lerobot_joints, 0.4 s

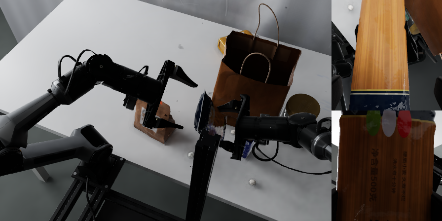R joints 37 80 -38 82 44 34, 166 13 187, 2 88 -48, -88 -21 -42, 78. L joints -24 38 -38 -51 55 -90, 127 93 279, 31 -80 -52, 89 5 45, 100. Camera -323 -75 933, 52 25 -82, 43 -90 -1
{"right_j1.pos": 37.4, "right_j2.pos": 80.3, "right_j3.pos": -37.7, "right_j4.pos": 82.3, "right_j5.pos": 43.7, "right_j6.pos": 34.3, "right_grip.pos": 78, "left_j1.pos": -23.6, "left_j2.pos": 38.4, "left_j3.pos": -38.3, "left_j4.pos": -50.7, "left_j5.pos": 54.9, "left_j6.pos": -89.8, "left_grip.pos": 100}

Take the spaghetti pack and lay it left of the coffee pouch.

{"right_j1.pos": 36.8, "right_j2.pos": 78.4, "right_j3.pos": -36.1, "right_j4.pos": 90.3, "right_j5.pos": 46.2, "right_j6.pos": 33.8, "right_grip.pos": 37, "left_j1.pos": -25.3, "left_j2.pos": 39.7, "left_j3.pos": -38.8, "left_j4.pos": -54.4, "left_j5.pos": 53.6, "left_j6.pos": -93.0, "left_grip.pos": 100}
